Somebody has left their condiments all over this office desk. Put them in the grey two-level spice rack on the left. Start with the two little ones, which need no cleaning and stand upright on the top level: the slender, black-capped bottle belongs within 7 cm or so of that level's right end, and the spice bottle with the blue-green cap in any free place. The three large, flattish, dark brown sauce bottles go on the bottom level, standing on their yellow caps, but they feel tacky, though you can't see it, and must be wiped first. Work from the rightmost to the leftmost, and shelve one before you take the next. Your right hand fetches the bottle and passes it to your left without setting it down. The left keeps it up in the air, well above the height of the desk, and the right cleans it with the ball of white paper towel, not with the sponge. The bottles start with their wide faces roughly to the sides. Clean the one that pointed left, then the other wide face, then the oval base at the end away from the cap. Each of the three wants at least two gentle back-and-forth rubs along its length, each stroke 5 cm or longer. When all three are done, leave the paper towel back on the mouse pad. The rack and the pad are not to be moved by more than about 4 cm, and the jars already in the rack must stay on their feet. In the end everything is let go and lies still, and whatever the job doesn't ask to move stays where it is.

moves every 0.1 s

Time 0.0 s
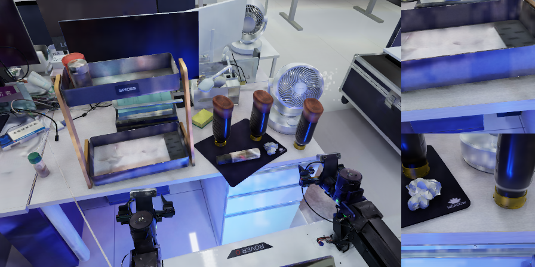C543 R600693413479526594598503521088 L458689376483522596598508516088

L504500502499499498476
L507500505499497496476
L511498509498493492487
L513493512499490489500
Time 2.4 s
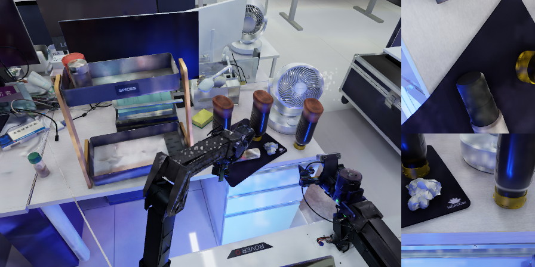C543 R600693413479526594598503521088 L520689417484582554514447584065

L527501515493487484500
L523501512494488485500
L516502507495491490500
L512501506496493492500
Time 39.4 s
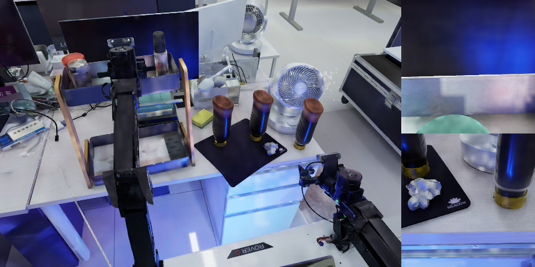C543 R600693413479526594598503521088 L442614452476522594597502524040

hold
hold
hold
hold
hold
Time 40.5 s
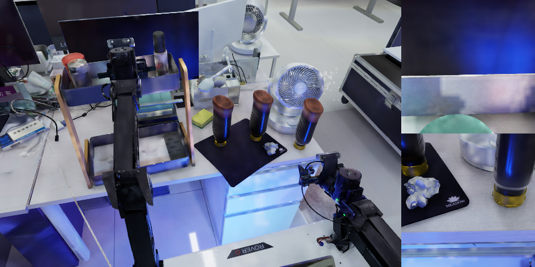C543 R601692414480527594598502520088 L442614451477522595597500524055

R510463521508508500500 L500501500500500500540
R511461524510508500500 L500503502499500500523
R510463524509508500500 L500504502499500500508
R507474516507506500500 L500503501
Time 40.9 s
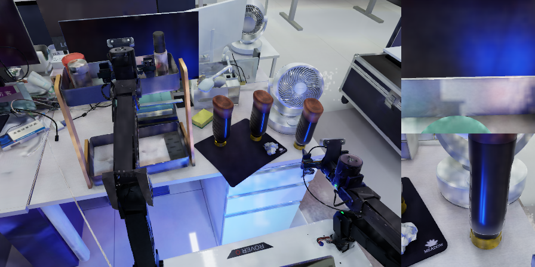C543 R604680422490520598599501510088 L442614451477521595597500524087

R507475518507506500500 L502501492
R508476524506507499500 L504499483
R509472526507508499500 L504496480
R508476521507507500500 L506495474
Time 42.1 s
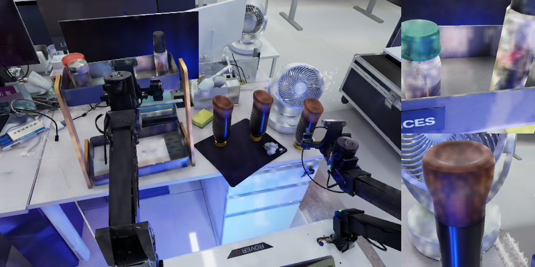C543 R608670435502510599600500498088 L456615422499520598600491503087

R501497500 L528516482502519492500
R501497500 L528516481502519492500
R501497500 L528516481502519492500
R501497501 L528516481502519492500
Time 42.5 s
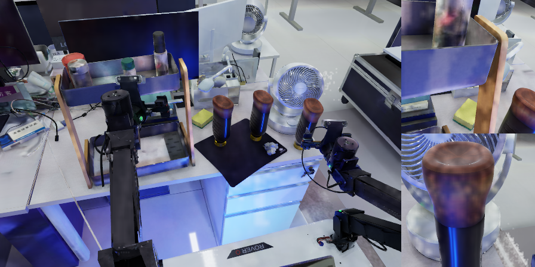C543 R608669435502510599600500498088 L466621414524516596596481479087

R501498501 L528516480502519492500
R501497500 L527516480502519492500
R501496500 L527516480502520492500
R501497500 L526515481502519492500
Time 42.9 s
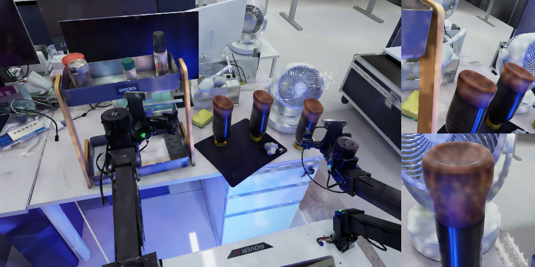C543 R608669435502510599600500498088 L477627406548510587585472456087

R501498500 L524513482501517493500
R500498500 L518509487501512495500
R500498500 L514508490501510496500
R501497501 L511508492500508497500
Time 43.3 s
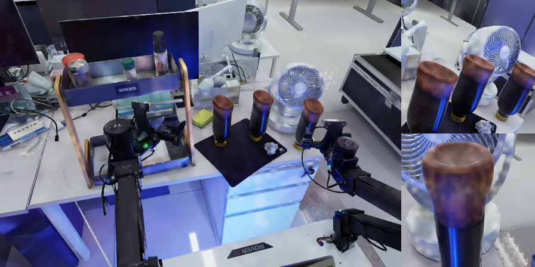C543 R608669435502510599600500498088 L483630400561504579576468443087

R501498501 L510508493500508497500
R501497500 L508507494500506497500
R501497500 L507506496500505498500
R500497500 L506504497500504498500
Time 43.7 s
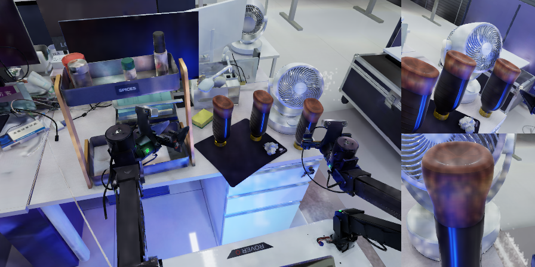C543 R608669435502510599600500498088 L486632398567501574570467437087

R500497500 L505505497499504498500
R501498500 L506506497499504498500
R501498500 L506506497499504498500
R501497500 L504504499499503499500
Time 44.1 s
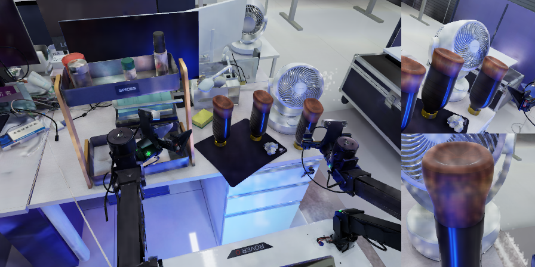C543 R608669435502510599600500498088 L488633396571499571566466433087

R501498500 L501503501
R501498500 L500503502
R500498501 L500503502
R500498501 L499503502
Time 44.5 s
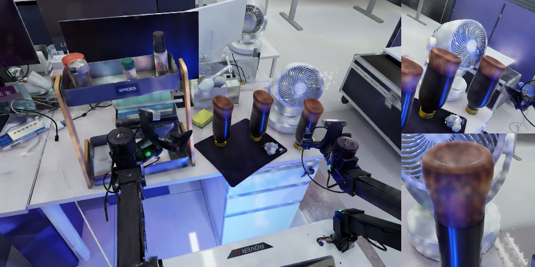C543 R608670435502510599600500498088 L488633396571499570566466433087

R501498500 L499503502
R501497500 L500503502
R501497500 L500503503
R501497500 L499503503
R501497500 L499503503
R501497500 L499503502
R500498500 L499503502
R500498500 L500503502
R501498500 L500503502
R501498500 L499503503
R501497500 L499503503
R501498500 L499503503
R501498501 L499503503
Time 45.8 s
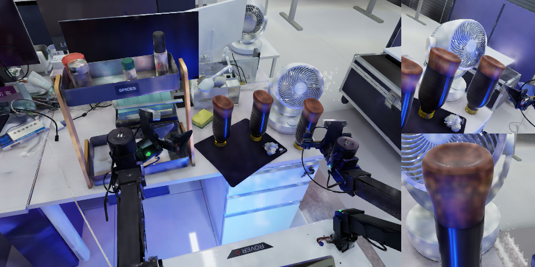C543 R608669435502510600600500498088 L488633396572499570565466433087

L499503502
R500498500 L500502501
R500497500
R501497500
R501497500
R500497500
R500498500
R501498500
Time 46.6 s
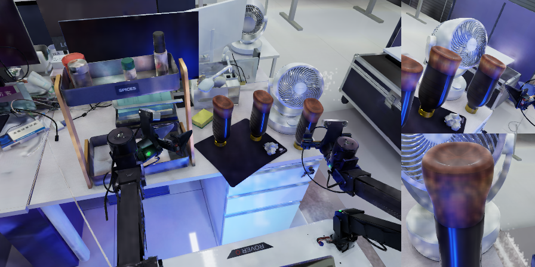C543 R608669435502510599600500498088 L488634396572500570565465433087

R501498500
R501498500
R501503508
R501508515
R501514523
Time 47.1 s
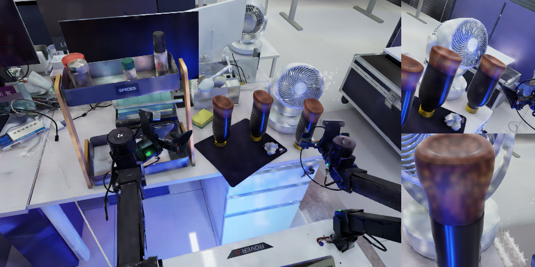C543 R609673439503512599600499497088 L488634396571500570565465433087

R500515528
R499507519
R499503519504500500500
R499507525503500500500
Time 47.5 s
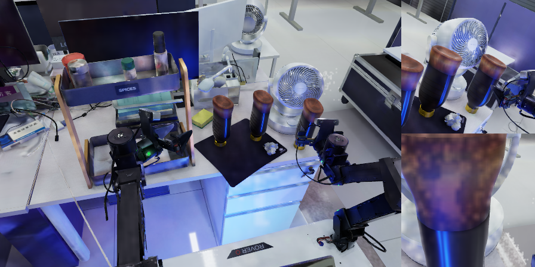C543 R609679448503511599600499497088 L488634396571500570565465433087

R500506518
R500500517
R500500520
R499502514
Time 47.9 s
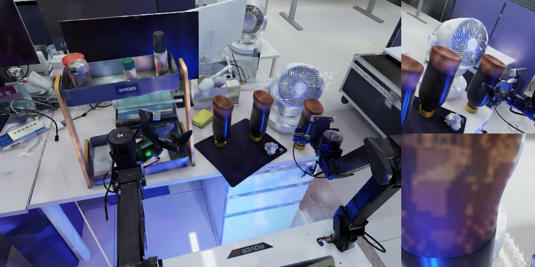C543 R609682455504511599600499496088 L488634396571500570565465433087

R499499512
R500498514
R500499514
R499499509
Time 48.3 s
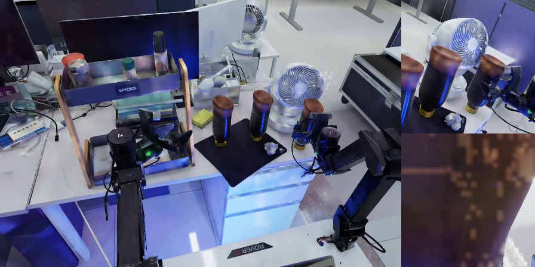C543 R609682460504511599600499496088 L488634396571500570565465433087

R499499508
R499499508
R499499508
R499499508
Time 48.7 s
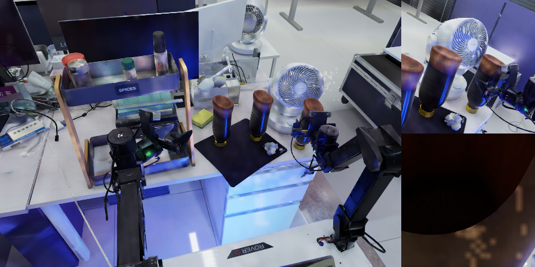C543 R609682463503510599600499497088 L488634396571500570565465433087

R500499508
R500499505
R499498502
R499498501
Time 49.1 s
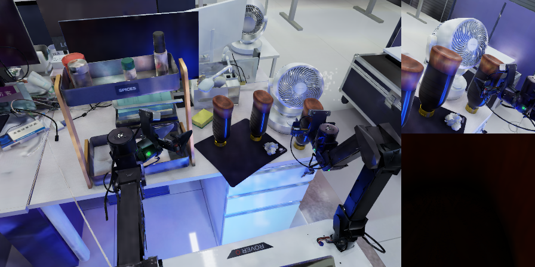C543 R610682464503510599600499497088 L488634396571500570565465433087

R499498501
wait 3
R499500500501500500460
R500500500501500500460
R500499500500500500460
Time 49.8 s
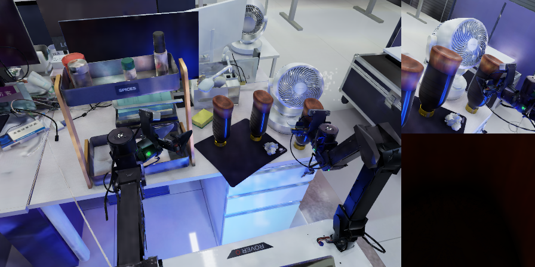C543 R609682464503510600600499497059 L488634396571500570565465433087

R501500499500500500460
R501500499500500500460
R501500499500500500460
L506501501500504500500
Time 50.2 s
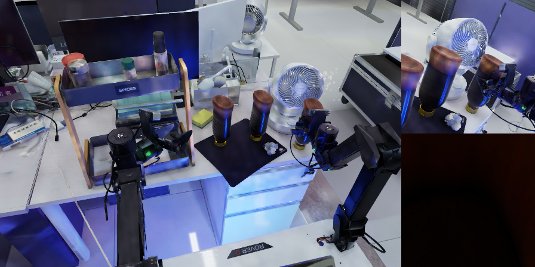C543 R609682464502510600600499498059 L489634396572500570565464433087

L513502502500508501500
L521501502500513501500
L525499501501516502500
R501486499 L527500501500518502500
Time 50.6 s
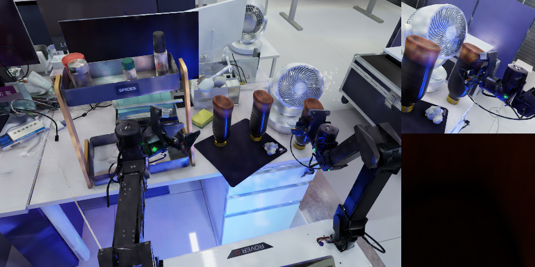C543 R609682464502510599600499498059 L496635398582502558554464424087

R501472500 L529501501500518502500
R499460501 L524501500500515502500
R497446503505500501490 L518500500500512501500
R497436504509499502490 L515499499501511501500
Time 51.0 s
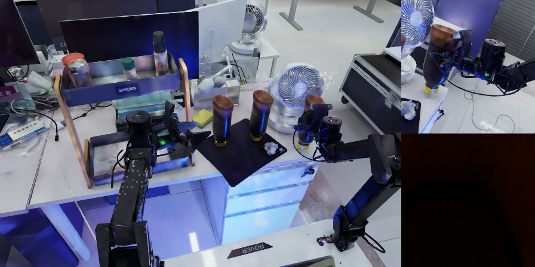C543 R610675463503519598600498497059 L505636400591504542541464416087

R488440498508493503490 L513500499500509501500
R479448490506487504490 L511500499500508501500
R478458490506487503490 L508499499500506500500
R474462488506485504490 L504499498501504500500
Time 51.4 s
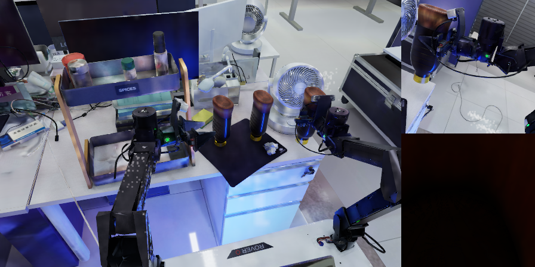C543 R604666459490521597599501510059 L508637400594505535534463413087

R470462485506483505490 L501497497
R476464490507486504490 L501496497
R474462490508485505490 L500497498
R472461486507483505490 L500497498
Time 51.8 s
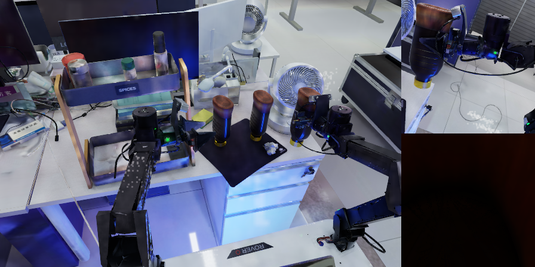C543 R595663453472524593596506527059 L508637400594505534534464413087

R478463490507487504490 L500497498
R474462488508485505490 L500498498
R471462485506483505490 L500498498
R476465488507486504490 L500498499
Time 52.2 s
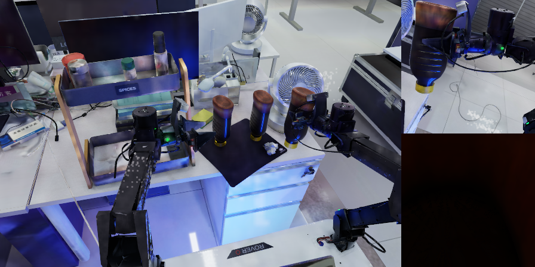C543 R587659448455524586589512543059 L508637400594505534533464413087

R473463486507484505490 L500498499
R472463484506482505490 L500498499
R477465487507485505490
R473464484507484505490
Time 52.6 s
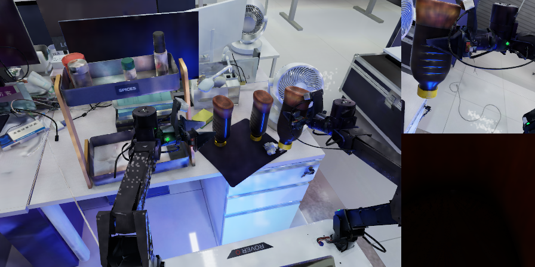C543 R579655443440524576580517558059 L508637400594505534533464413087

R471464482506482505490
R476467486506485505490
R474466483506484505490
R471467481505482505490
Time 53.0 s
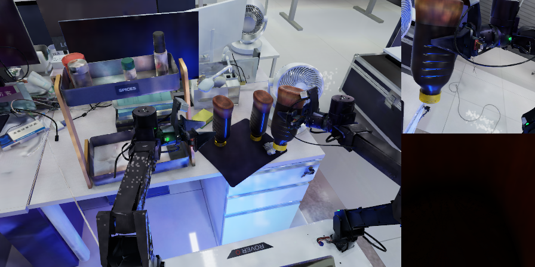C543 R571651438427523565568521570059 L509636399594505533533465412087

R476470485505485505490
R475470483505483505490
R472470481504482505490
R477472483505485505490
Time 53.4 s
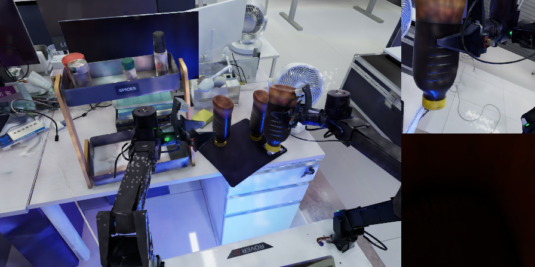C543 R562646432416521550554526580059 L509636399594505533533464412087

R475471480504483506490
R472470479503481506490
R477473483504484505490
R476473479504483506490
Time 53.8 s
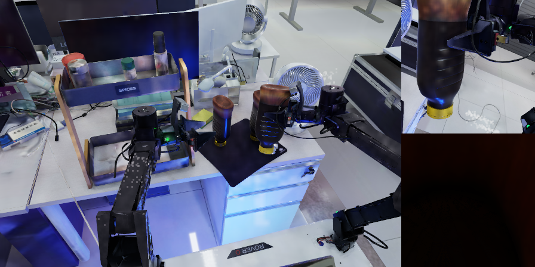C543 R554643426408518533538530588059 L509636399594505533533464412087

R473472478503481506490
R479474482504484505490
R478473478504483506490
R473473476502481506490
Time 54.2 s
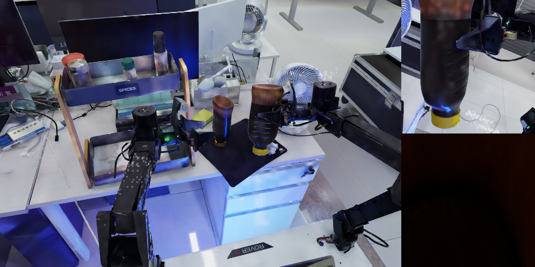C543 R546639421403515516521534592059 L509636399594505533533464412087

R479475480503484505490
R480474479503483506490
R479474479503484506490
R480476480503484506490
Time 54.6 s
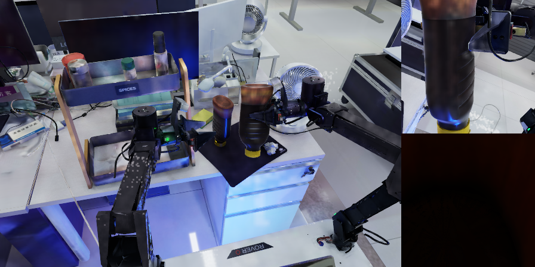C543 R537636415401512499503537593059 L509636399594505533533464412087

R484477480503485506490
R487477484504488505490
R488479485504489505490
R490480486504490505490
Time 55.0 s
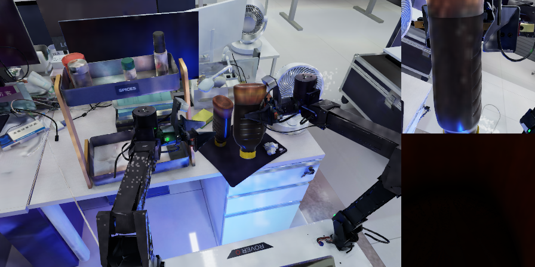C543 R532633412401509487491538592059 L509636399594505533533464412087

R493482488503491504490
R494482489504493504490
R494483489504493504490
R494484489503493504490
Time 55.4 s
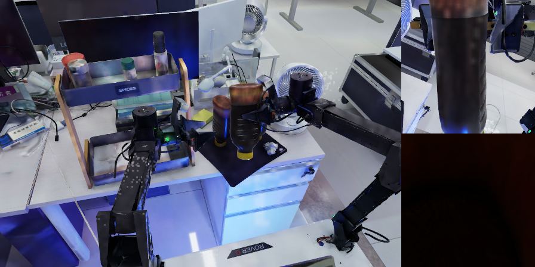C543 R529632410402508481486539591059 L509636399594505533533464412087

R494483490503493504490
R496483491504494504490
R499484492505495504490
R500485493505496504490
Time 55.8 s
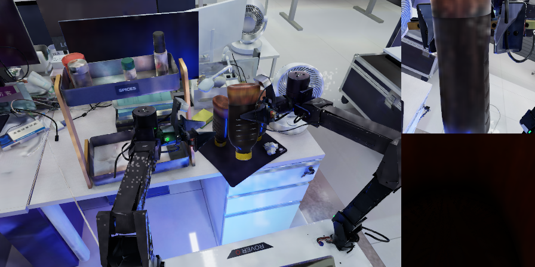C543 R528631408403507477482540590059 L509636399594505533533464412087

R500486494504497504490
R500486494504497503490
R501487494504497503490
R501488494504497503490
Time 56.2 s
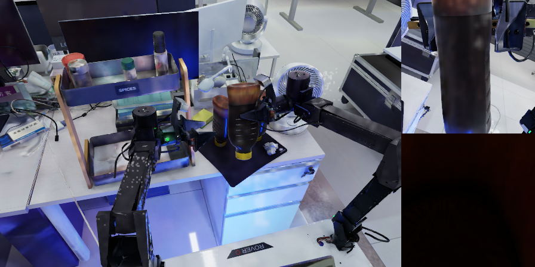C543 R528630408403507477482540590059 L509636399594505533533464412087

R500488494504497503490
R500487495505497503490
R501487495505497503490 L511502503499503500500
R501488494504498503490 L521504505498506500500
R501488494504498503490 L530507508497509499500
